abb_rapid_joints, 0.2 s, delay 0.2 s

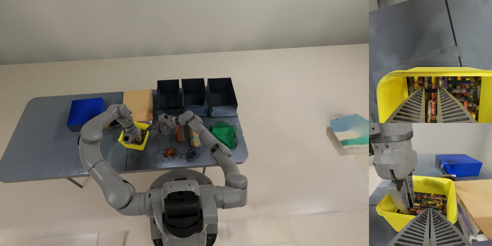R joints -24 -9 -45 -56 14 -14 57, 592 211 124, 8 89 -45, 100 -9 1, 0. L joints -39 41 135 -77 50 -58 -15, 536 298 63, 7 -1 -100, 26 97 0, 20. Camera -184 -6 1325, 56 -3 -83, -7 -100 -1
T_ROB_R: MoveAbsJ [-23.7,-9.1,-45.3,-56.3,13.7,-13.7,57.2], vmax, fine, tool0;
T_ROB_R: g_MoveTo 0.0;
T_ROB_L: MoveAbsJ [-39.0,41.2,135.2,-76.7,50.4,-58.2,-14.6], vmax, fine, tool0;
T_ROB_L: g_MoveTo 19.8;

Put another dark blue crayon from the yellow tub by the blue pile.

T_ROB_L: MoveAbsJ [-39.7,41.6,135.1,-77.0,50.3,-58.9,-14.6], vmax, fine, tool0;
T_ROB_L: g_MoveTo 14.4;
